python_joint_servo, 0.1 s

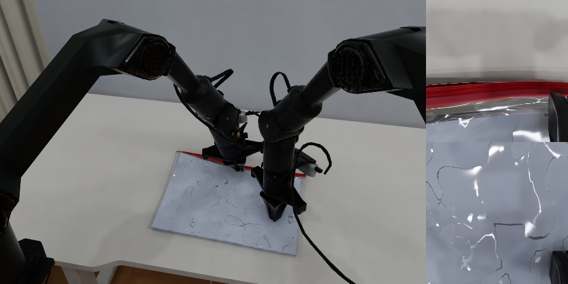R joints 38 144 -86 0 40 84, 314 -62 21, -6 -6 -100, -70 -71 9, 0. L joints -31 149 -94 8 15 -44, 449 35 21, 32 -20 -92, 6 -97 23, 0. Camera -227 -35 635, 77 15 -62, 20 -98 0
right.servo_j([0.661, 2.519, -1.505, -0.006, 0.700, 1.461])
right.gripper.move(0.000)
left.servo_j([-0.537, 2.592, -1.641, 0.147, 0.256, -0.776])
left.gripper.move(0.000)

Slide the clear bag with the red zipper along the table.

right.servo_j([0.681, 2.577, -1.528, 0.021, 0.646, 1.472])
left.servo_j([-0.506, 2.610, -1.606, 0.146, 0.299, -0.766])
